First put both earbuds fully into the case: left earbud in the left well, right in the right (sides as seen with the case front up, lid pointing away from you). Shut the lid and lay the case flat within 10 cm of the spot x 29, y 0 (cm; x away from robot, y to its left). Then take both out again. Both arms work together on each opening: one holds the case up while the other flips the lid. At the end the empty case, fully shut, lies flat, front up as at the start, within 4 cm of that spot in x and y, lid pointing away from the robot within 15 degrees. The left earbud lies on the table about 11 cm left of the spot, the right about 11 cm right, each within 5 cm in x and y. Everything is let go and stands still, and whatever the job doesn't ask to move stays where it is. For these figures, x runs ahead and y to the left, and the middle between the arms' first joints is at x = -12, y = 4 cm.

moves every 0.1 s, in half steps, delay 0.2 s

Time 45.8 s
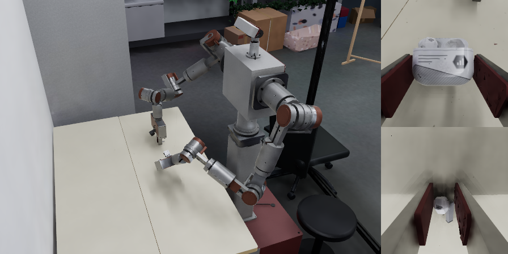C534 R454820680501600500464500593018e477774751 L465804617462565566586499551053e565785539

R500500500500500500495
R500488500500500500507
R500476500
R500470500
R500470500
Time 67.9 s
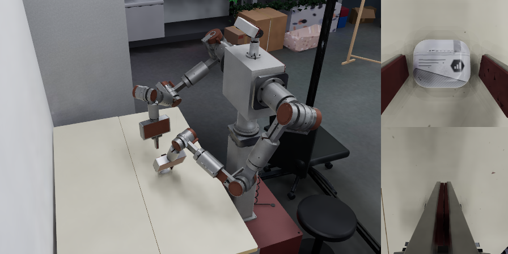C534 R455794636502600495586501551000e476761704 L465817618475586544586499551067e551778546

L499504498
L500504500
hold
hold
hold
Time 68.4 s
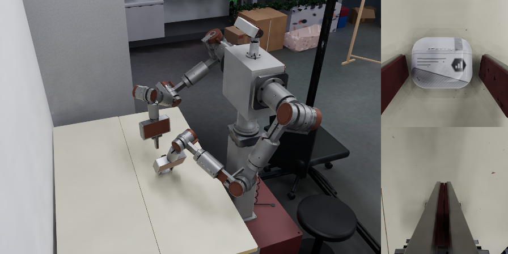C534 R455794636502600495586501551000e476761704 L465818618475586544586499551067e551779546

hold
L501500497498500501493
L501500493498500501493
L502502495499500498460
L499500498500500500460
L497498499500500500460
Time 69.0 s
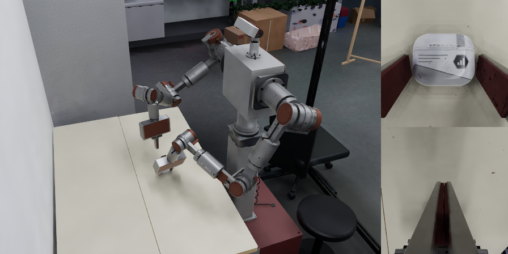C534 R455794636502600495586501551000e476761704 L465819617474587543586500551057e552779546

L500500500500500500460
L500500500500500500460
L500486500503500503490
L500474500506500504490
L500472500507500506490
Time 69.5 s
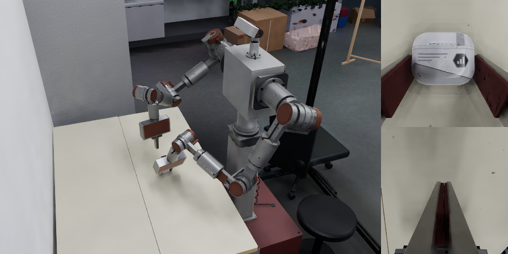C534 R455794636502600495586501551000e476761704 L465818617474587543586500551054e552779545

L500484500
L501484502509500505490
L501476502517500508490
L500480500514500507490
L500482500515500509490
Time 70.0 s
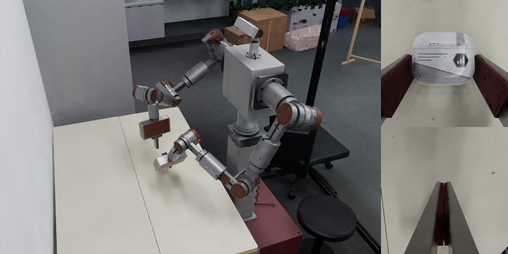C534 R455794636502600495586501551000e476761704 L465812617470582549586501551054e554780544

L502474504518500511490
L503480501514500507490
L501480502514500507490
L499474503518500510490
L501482502514500507490
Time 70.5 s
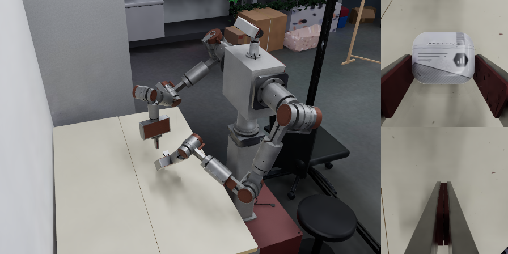C534 R455794636502600495586501551000e476761704 L465806618464571560586500551054e561783541

L500492500506500504490
hold
hold
hold
R516498467501502502500e509490472
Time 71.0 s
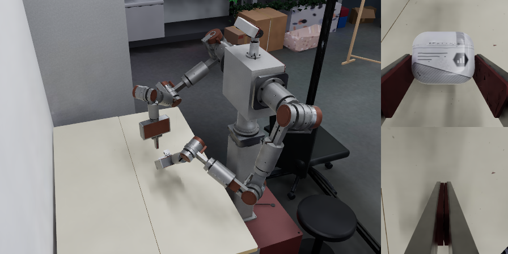C534 R455794636502600495586501551000e476760703 L465803618461565566586500550054e565785539

R547496409505504502500e530468421
R558494399505502502500e538462408
R535494447e521480453
R509498487
hold
hold
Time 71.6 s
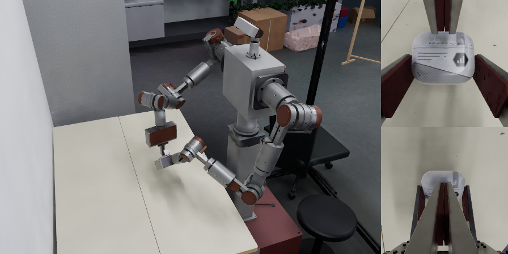C534 R464793621501600498586500550000e481756691 L465803618461565566586500550054e565785539

hold
R501512497503500503500
R501524497507502506500
R503522497507502506500
R505518496507502506500
R504518494507500506500
R500514500
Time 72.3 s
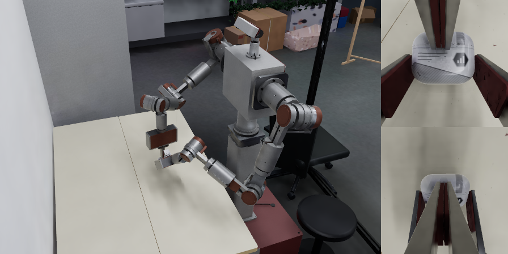C534 R463797620497600502587501549000e482756690 L465803618461565566586500550054e565785539

R494508507499500498500
R492502512488500492500
R491500515482500489500
R490506518476500487500
R491508515474500486500
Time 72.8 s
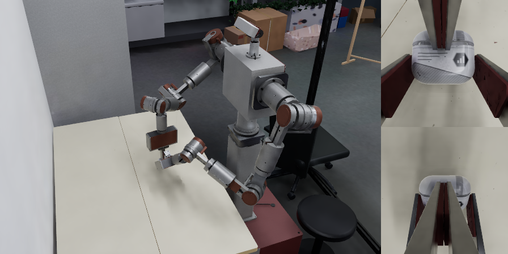C534 R463798621499600499587502549000e482758692 L465804617462565565586500550054e565785539

R490510518476500487500
R490512518479500488500
R492516517488502492500
R493518514
R496510506
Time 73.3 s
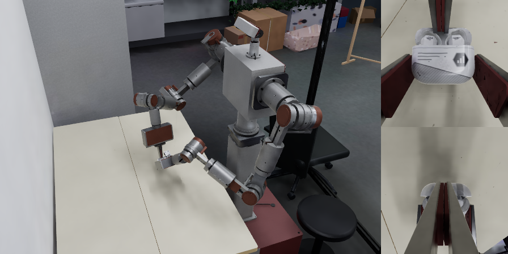C534 R460801625510597479587502549000e482767705 L465804617462565565586500550054e565785539

R499508503
R500512504
R499510503
R498508501
R498508501
